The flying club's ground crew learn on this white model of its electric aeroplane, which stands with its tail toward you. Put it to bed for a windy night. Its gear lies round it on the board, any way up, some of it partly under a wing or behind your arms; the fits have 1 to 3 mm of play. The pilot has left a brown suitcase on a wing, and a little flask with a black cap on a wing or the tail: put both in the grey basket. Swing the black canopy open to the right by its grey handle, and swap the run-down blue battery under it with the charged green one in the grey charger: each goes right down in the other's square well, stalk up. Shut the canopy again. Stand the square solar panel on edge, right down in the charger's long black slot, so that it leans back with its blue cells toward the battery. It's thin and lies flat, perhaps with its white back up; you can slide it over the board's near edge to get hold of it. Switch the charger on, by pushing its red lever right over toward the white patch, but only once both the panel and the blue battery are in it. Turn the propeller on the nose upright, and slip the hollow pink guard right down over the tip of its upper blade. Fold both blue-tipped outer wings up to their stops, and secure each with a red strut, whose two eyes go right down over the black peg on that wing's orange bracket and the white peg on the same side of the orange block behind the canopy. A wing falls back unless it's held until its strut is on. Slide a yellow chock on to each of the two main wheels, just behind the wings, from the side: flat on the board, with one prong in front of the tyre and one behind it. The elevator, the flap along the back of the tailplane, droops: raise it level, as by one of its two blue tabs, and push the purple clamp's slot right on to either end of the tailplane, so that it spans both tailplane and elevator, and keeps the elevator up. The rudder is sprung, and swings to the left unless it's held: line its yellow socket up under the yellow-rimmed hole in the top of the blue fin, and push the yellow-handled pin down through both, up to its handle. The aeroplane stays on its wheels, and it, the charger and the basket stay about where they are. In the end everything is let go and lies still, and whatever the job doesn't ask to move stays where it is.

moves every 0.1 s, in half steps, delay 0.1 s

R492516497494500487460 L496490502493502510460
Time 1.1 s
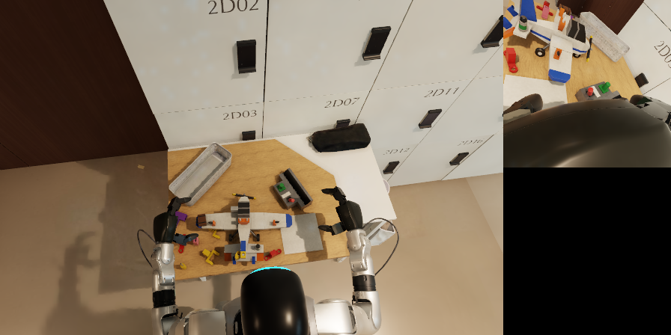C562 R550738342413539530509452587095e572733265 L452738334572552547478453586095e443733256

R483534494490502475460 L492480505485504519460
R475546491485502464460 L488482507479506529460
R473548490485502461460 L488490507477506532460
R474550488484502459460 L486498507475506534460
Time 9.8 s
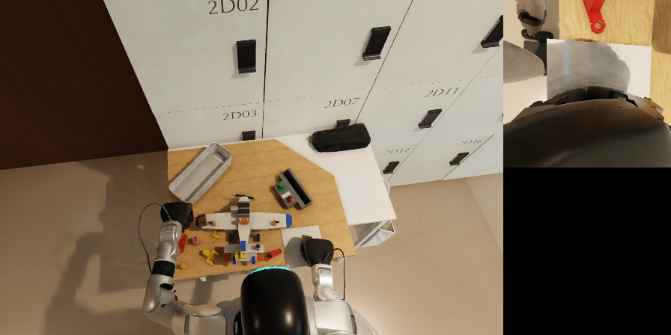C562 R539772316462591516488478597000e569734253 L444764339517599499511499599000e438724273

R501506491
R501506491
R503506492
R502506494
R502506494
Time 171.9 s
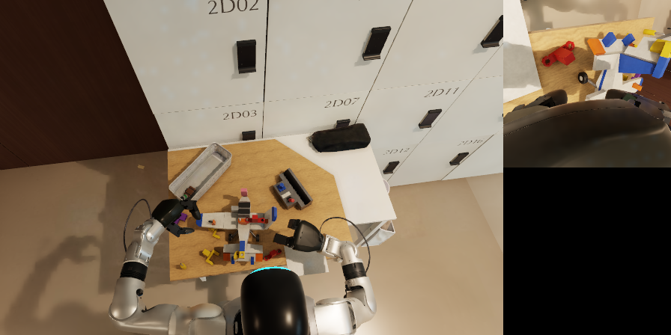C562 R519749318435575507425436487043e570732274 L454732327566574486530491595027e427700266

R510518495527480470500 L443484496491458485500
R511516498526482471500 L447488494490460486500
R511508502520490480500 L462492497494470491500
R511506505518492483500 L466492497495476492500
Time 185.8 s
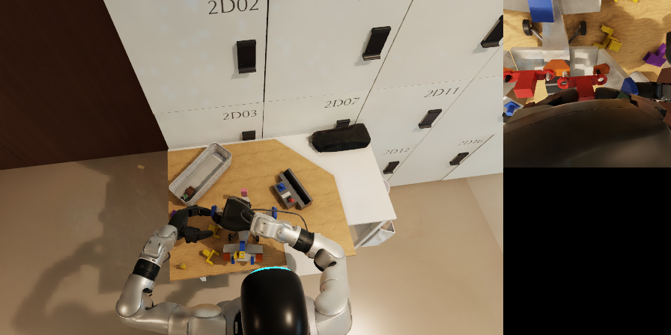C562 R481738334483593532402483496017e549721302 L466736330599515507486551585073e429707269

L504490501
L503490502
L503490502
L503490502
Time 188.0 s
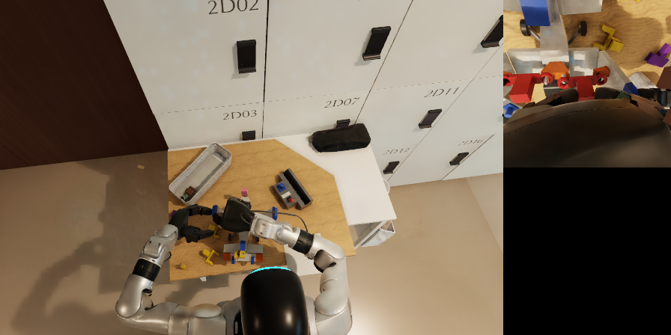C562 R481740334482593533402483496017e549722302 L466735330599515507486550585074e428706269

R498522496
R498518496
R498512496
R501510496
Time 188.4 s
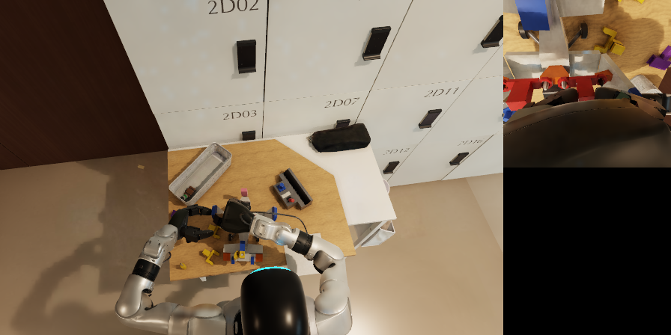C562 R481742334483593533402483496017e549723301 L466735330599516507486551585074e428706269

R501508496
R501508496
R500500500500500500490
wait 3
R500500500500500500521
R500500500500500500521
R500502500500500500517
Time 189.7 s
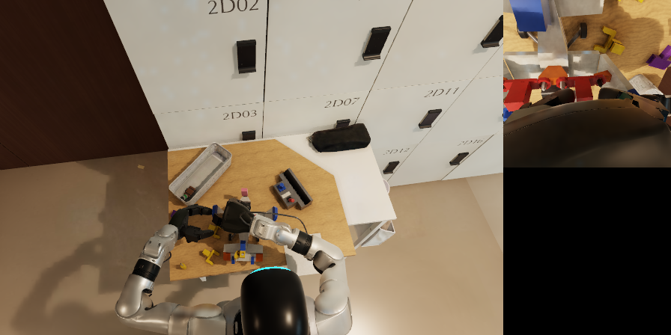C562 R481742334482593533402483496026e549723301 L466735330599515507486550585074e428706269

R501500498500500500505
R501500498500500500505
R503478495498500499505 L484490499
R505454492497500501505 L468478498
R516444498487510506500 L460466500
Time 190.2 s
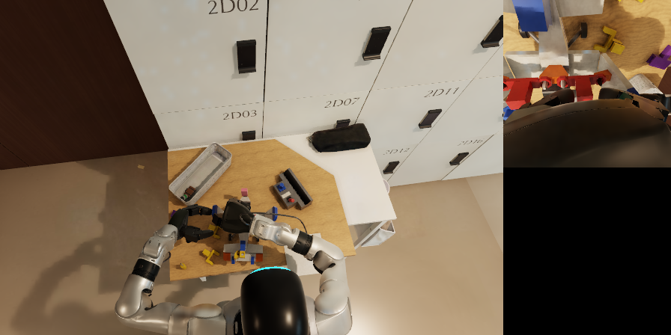C562 R481741334483593534401483496027e549723301 L466734330599514506488551585074e428705269

R526446505479520510500 L455460504
R533458515471528512500 L465478503499496504500
R537464520467530514500 L476494504497496505500
R538472522466530516500 L483502504498496506500
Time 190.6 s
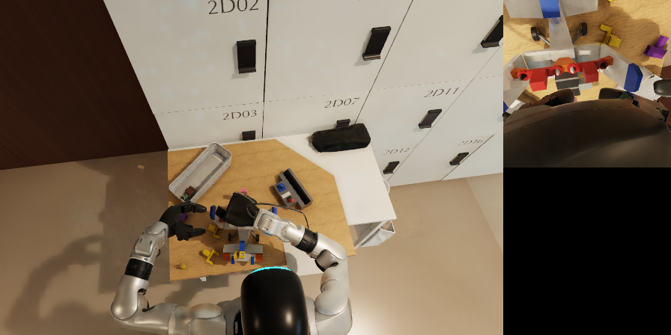C562 R485732335482595524403479510027e551721302 L461728329599513504490550586074e428702268

R539476521466530516500 L484506502498494506500
R539476521465532513500 L484508502498494506500
R539476521465532513500 L484508502498494506500
R539476521465532513500 L488506504499494504500
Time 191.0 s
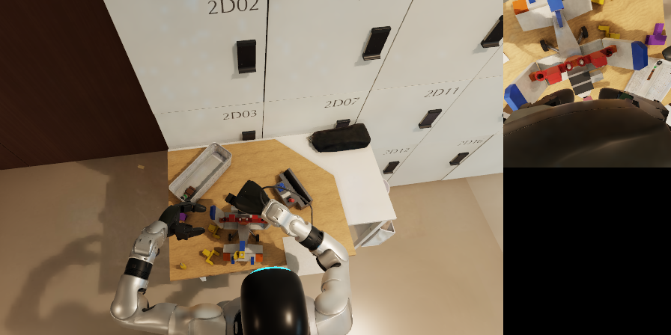C562 R491728339477597508408475532027e552721302 L461727330599513504490551586074e428702268

R539476521467532514500 L492506502
R541476522465532513500 L496504499
R542476520465532513500
R542476516465532513500
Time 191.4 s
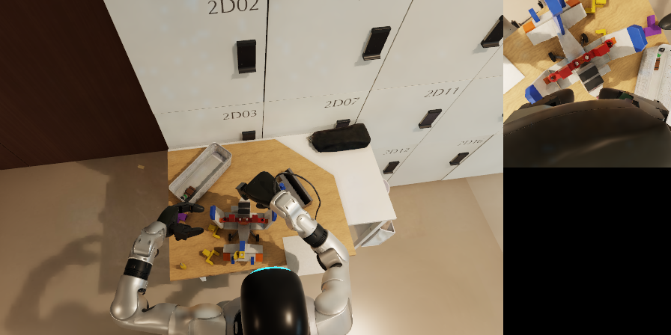C562 R497724342469595493418477553027e552720302 L460728330599515506487551585074e428701268

R542478513468532513500
R542478508468532513500
R542478506468532513500
R542478501466530511500
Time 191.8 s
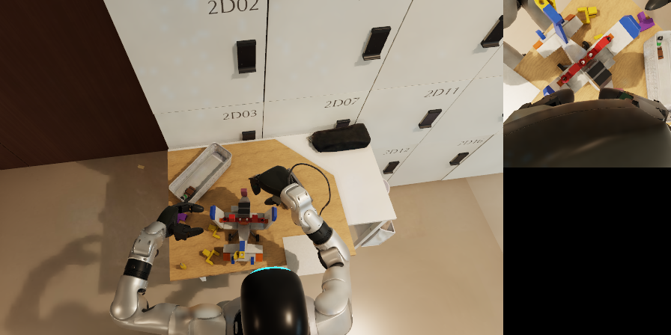C562 R504721344460589481432485572027e553719303 L460728330599515506487551585074e428701268

R542478498467530510500
R542480494467530510500
R543482490469532511500
R543482485468532513500
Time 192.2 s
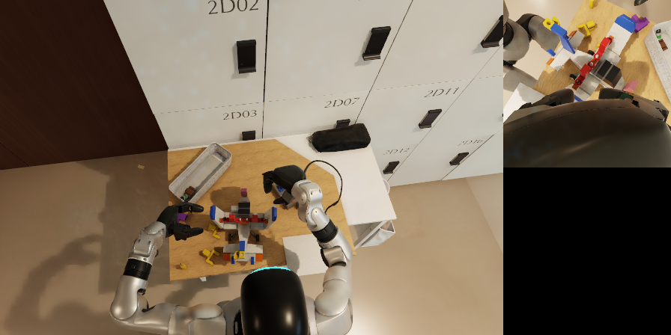C562 R511718343449581471447497585027e555717303 L460728330599515506487551585074e428701268

R545482482469532511500
R547484478467532510500
R548486474468532508500
R547488471468532508500
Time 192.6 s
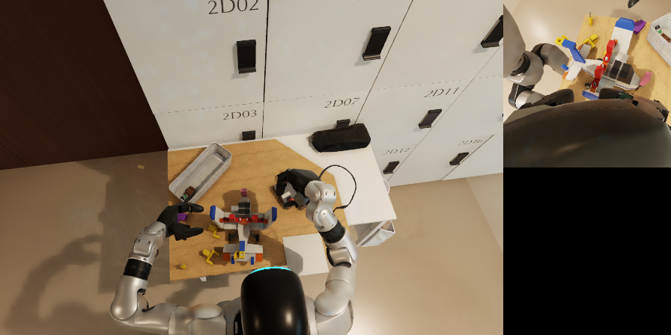C562 R519715340438571466463512592027e559715303 L459728330599515506487551585074e428701268

R547490468468532508500e553464484
R548492467466532509500e558460480
R545496460463530509500
R539496461464530512500
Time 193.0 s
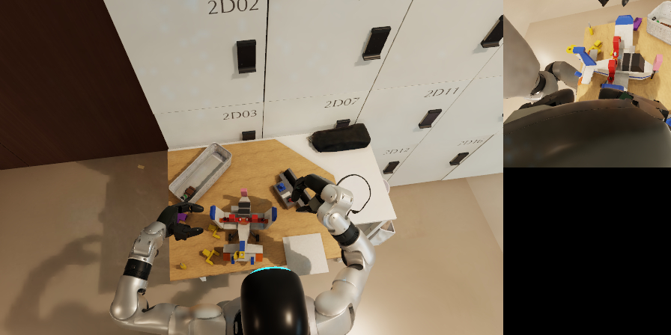C562 R528713335429562467481529594027e568709300 L460728330599515506487551585074e427701268

R545494465465532510500
R546496463462532511500
R546496463462530511500
R545494465464530512500
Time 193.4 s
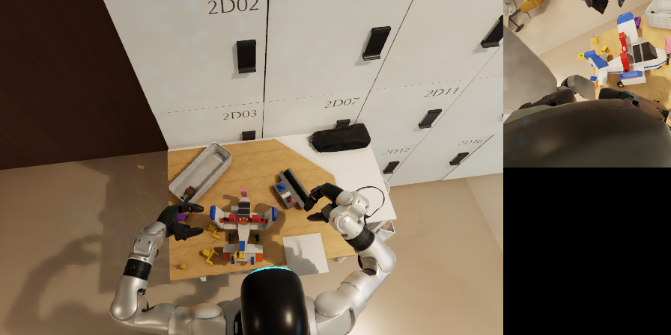C562 R536712329419551470496547588027e576703295 L460728330599515506487551585074e427701268

R545494465464530512500
R546496463464532512500
R551496466462528511500
R533496479475520510500
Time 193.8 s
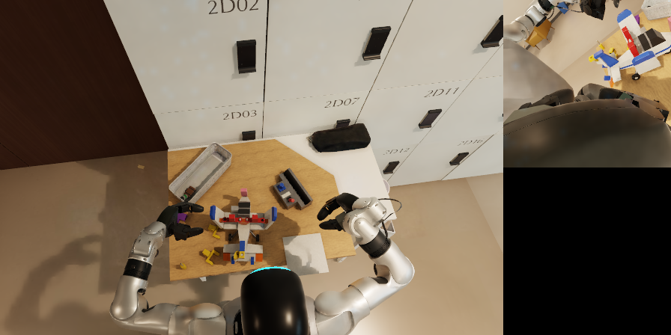C562 R545711322412540474507564577027e581697288 L460728330599515506487551585074e427701268

R517498492487512506500
R507502500496506502500
R508500503
R508500503
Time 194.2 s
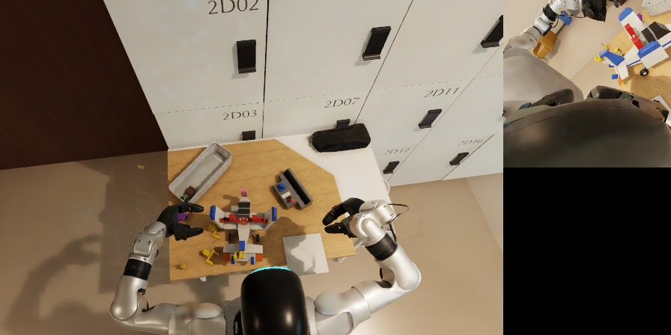C562 R547711320410535475508570571027e583695285 L460728330599515506487551585074e427701268

R508500503
R505500503
hold
hold
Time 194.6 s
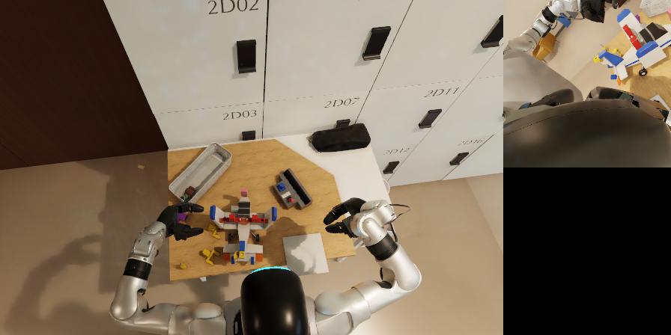C562 R548711321409535477509570571027e583695285 L460728330599515506487551585074e427701268

hold
hold
R506522506490508508500
R511542512480516516500
R516558513475522524500
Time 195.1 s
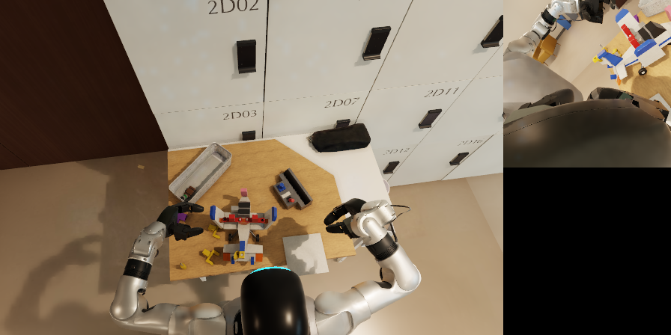C562 R548713321408532478510573567027e583697285 L460728330599515506487550585074e427701268

R518562512474524526500
R523566501475528524500
R526566493476530522500
R527566484477532521500e506536466
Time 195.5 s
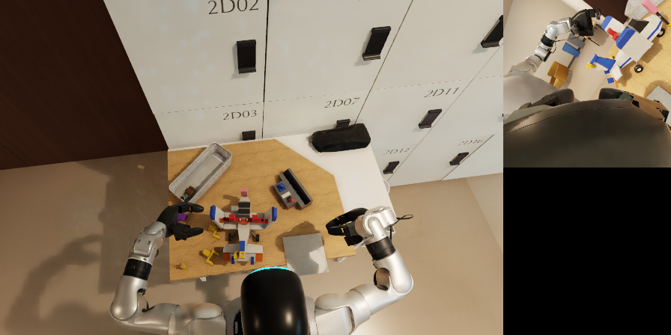C562 R553726322402516490509585551027e583706283 L460728330599515506487550585074e427701268

R527564484480532520500e505532467
R513536487486520517500
R515540488487520516500
R520552484482524517500
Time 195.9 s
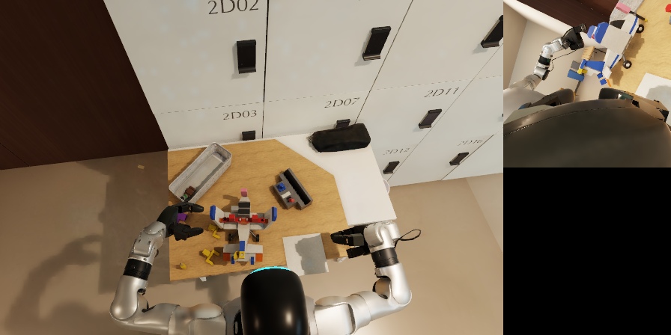C562 R558737319401508507510592538027e583712278 L460728330599515506487550585074e427701268

R516544486484518514500
R518542483485520512500
R521552475482524512500
R517544478485520512500
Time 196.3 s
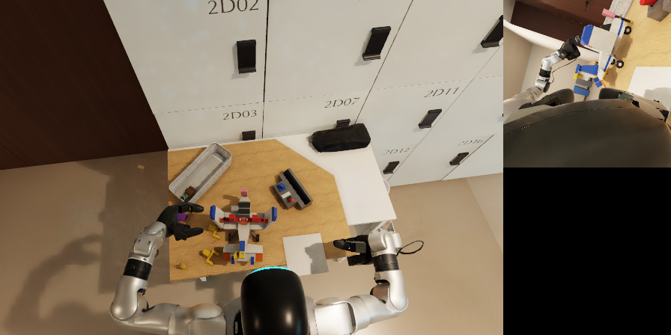C562 R562746316402502520507596527027e583716275 L460728330599515506487550585074e427701268

R518542476486520510500
R522548466483524511500
R519544467485522509500
R520542465484522506500
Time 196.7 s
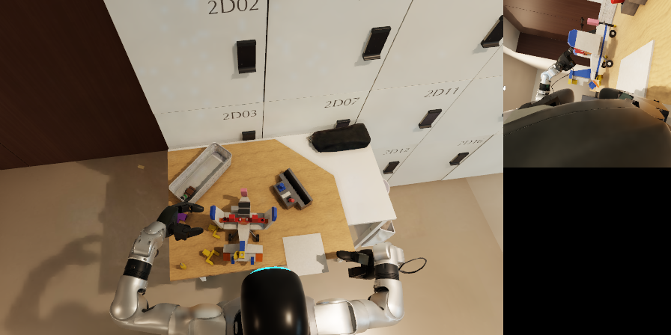C562 R566755311406499534505599516027e582720270 L460728330599515506487550585074e427701268

R521546456481524507500e500508471
R518544457483522508500e499506473
R507544457485524509500
R497550453486524507500
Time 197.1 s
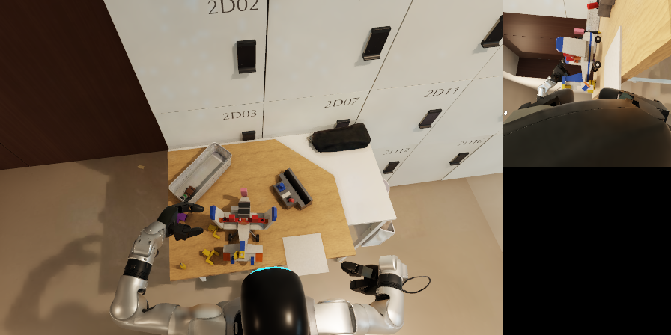C562 R570763304412501547504600505027e581723265 L460728330599515506487550585074e427701268

R493542460487518506500
R478528476493510503500
R462520485
R452518486
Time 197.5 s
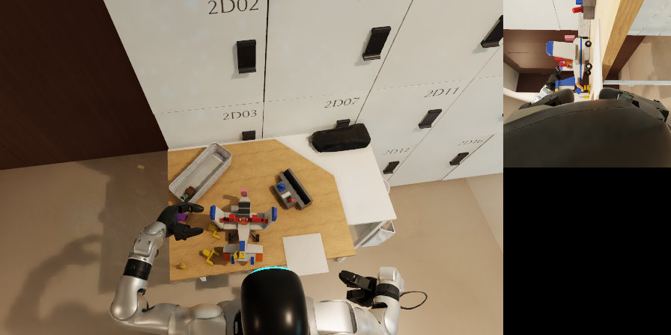C562 R568770298417503555502600498027e578726261 L460728330599515506487550585074e427701268

R462512489
R472508491
R477508492
R478508490
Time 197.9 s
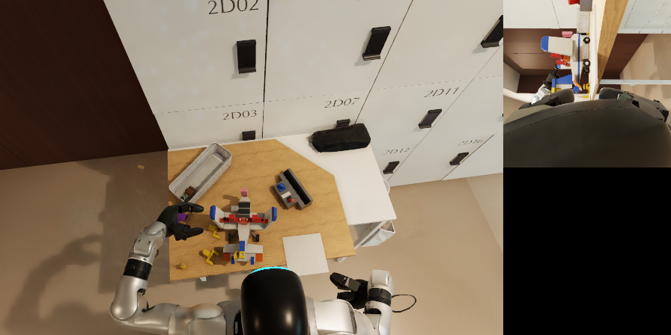C562 R562772297417502556501600499027e575730258 L460728330599515506487550585074e427701268

R478508490
R479508489e498502489
R480506490e499500490
R475502491501498506500
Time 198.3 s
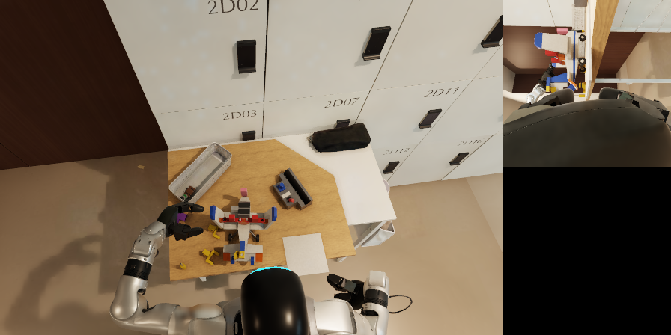C562 R560774297417504556503600498027e573732257 L460728330599515506487550585074e427701268

R480502494
R485500493
R490500493
R490500493
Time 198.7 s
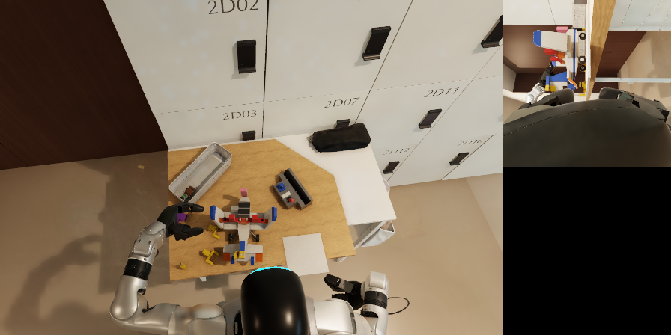C562 R558774296417503555503600499027e573732256 L460728330599515506487550585074e427701268

R492500495
R492498495
R492498495
R495500497
R497500498
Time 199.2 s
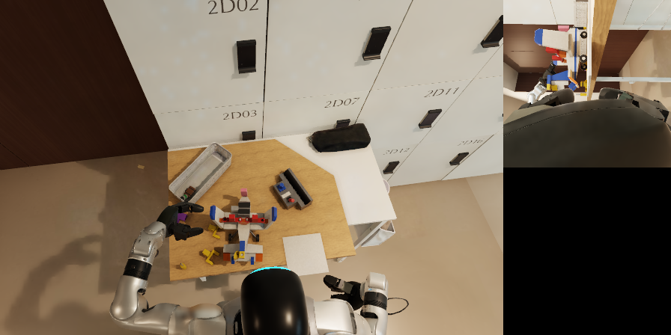C562 R557774296417502555502600499027e573732256 L460728330599515506487550585074e427701268

hold
hold
hold
R487500508
R474500519
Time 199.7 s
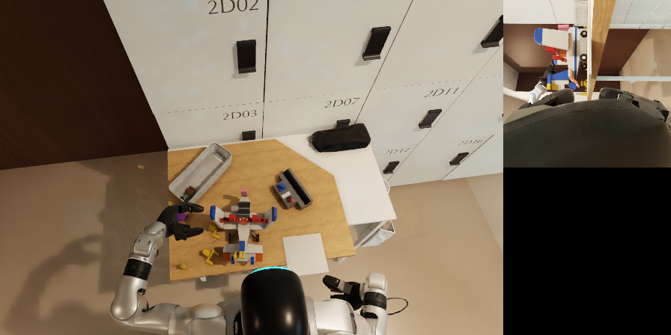C562 R557774296416502555501600498027e573732256 L460728330599515506487550585074e427701268

R463500528
R460496532
R471494522
R474494519
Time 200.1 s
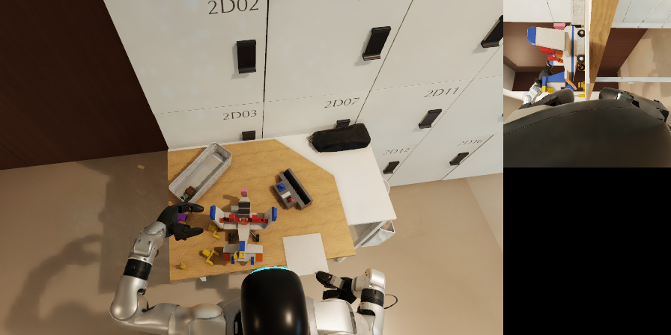C562 R551774299416503554503600498027e571733258 L460728330599515506487550585074e427701268

R476496518
R475496520
R482496517
R486496515
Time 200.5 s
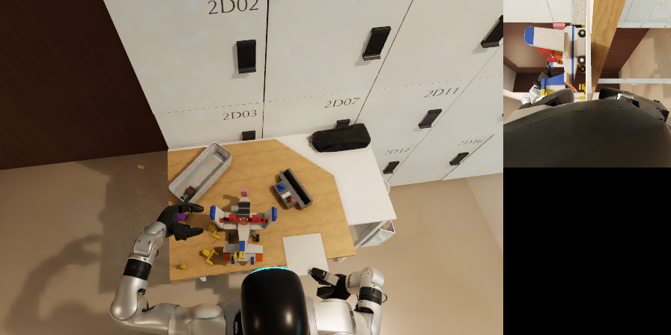C562 R547774302416503555502600498027e570734259 L460728330599515506487550585074e427701268

R486496515
R484496514
R483496515
R486496515
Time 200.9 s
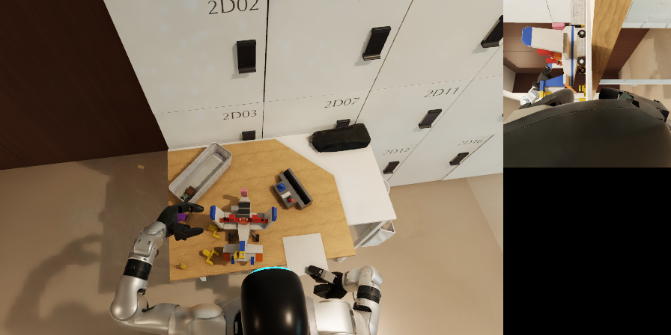C562 R545774303416503555502600498027e570735260 L460728330599515506487550585074e427701268

R491496511e506496506
R496496507e509494504
R497496505
R496498502
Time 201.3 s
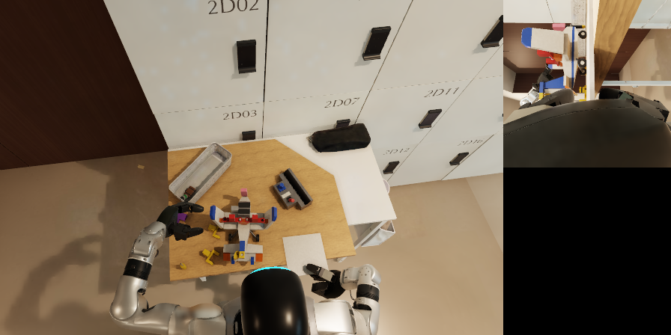C562 R543774305416503555502600498027e570735261 L460728330599515506487550585074e427701268

R501498503499500502470
R501500503499500502470
R501500503501500503481
hold
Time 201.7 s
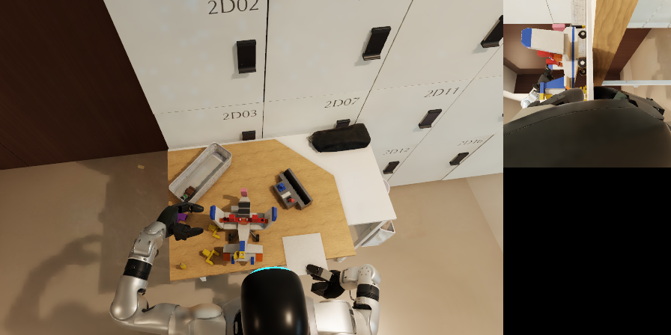C562 R543774305416502555501600498004e570734261 L460728330599515506487550585074e427701268

hold
hold
hold
hold
hold
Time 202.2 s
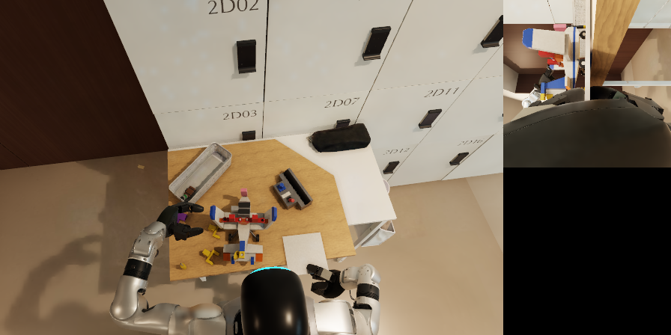C562 R543774305416501555501600498002e570734261 L460728330599515506487550585074e427701268

hold
hold
R518490502 L516486508508512495460
R536480504 L530472517514524490460
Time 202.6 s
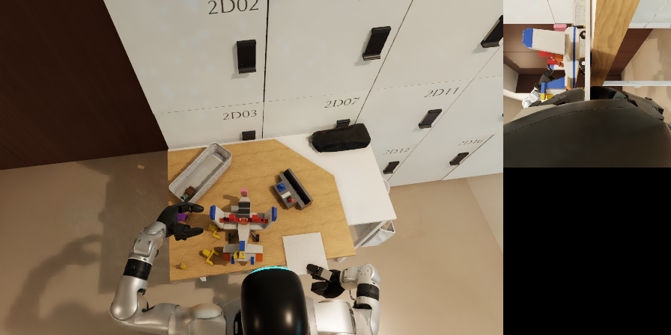C562 R544774305416501555500600499002e571734261 L460728330599514506488550586071e428702268

R539466502512496493500 L541462524520532487460
R529456500521494490500 L541464524520532487472
R517446499536492485500e534462462 L544464524522534488483
R514438504543490485500e534454458 L544462524522534488493
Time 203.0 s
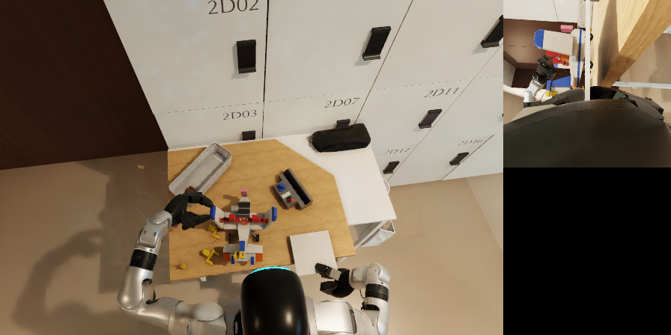C562 R550769305415502553506600505002e575730260 L467721334599506489508540591029e430704275

R507436504544488483500 L544462524522534488500
R499436504546488487500 L544460524522534488500
R507436504546490484500 L543460526523536486500
R513438506548490481500 L545460527523536486500
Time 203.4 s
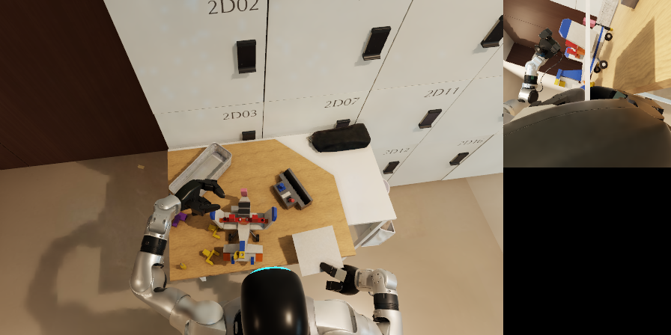C562 R552759304412498547514595529002e580723252 L476713338595501468531525592026e435706284

R513436506546490480500e511462464 L546462525522536488500
R516436505547490478500e510462463 L544462524522534488500
R514436504547490478500 L541464522521532490500
R513436506549490479500 L536468521520528491500
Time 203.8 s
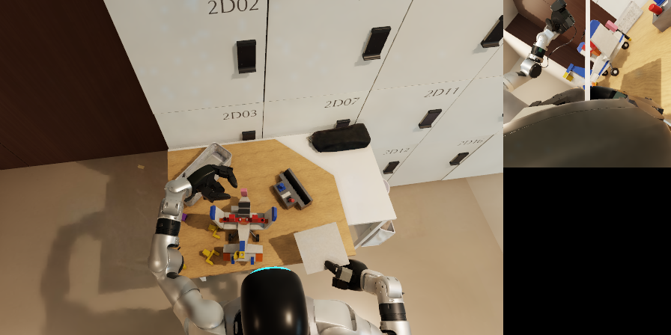C562 R554748304409497540521582553002e582717246 L484706343586498449551509585026e444705295

R516436505547490478500 L521482511512518496500
R517436504547490478500 L508496505504508501500
R518438502547492478500
R518438502547492478500 L508498498
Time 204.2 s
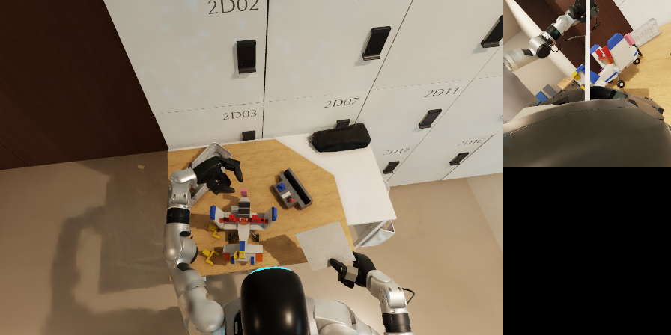C562 R555738304406497533524563574002e581713240 L486703345581498442558502581026e452702301

R518438502547492478500 L509494497
R518438502547492476500 L509494497
R517440499547492476500 L508496498
R518440498546492477500 L506498499
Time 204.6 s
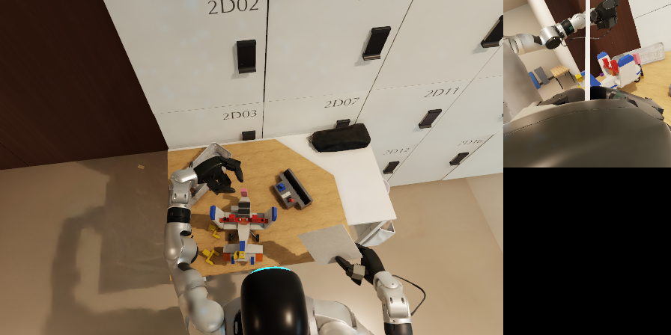C562 R557728304404499527524539589002e579712236 L487703345581499441559502581026e452702301

R518440498544492476500
R518440498544492476500
R519442496544492476500
R519442496544492476500
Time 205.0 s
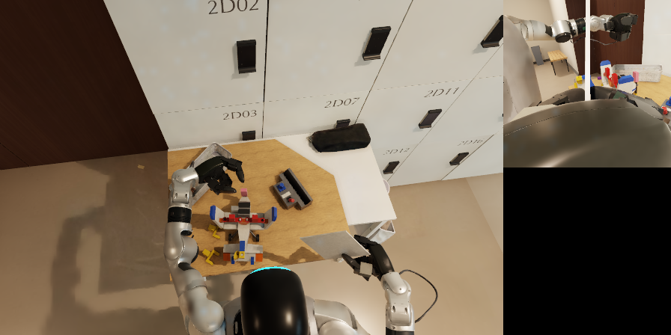C562 R559718303402503521521512597002e577712233 L488703345580500440560502580026e453702301

R521442497544494476500
R521442497544494476500
R521442497544494476500
R520444499543494478500
